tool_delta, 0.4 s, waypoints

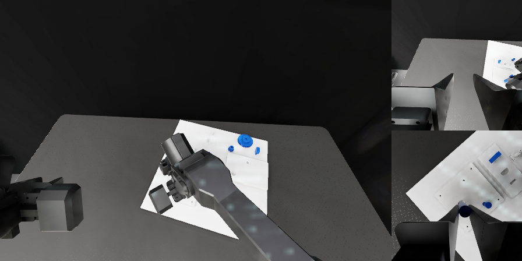R -12 515 195, -19 94 28, 83 1 55, 13. L -243 311 118, -3 65 76, 100 1 3, 32. Camera 581, 5 78 62, 100 -6 0

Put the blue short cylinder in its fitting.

R498500507500500500487 L500500500500500500499
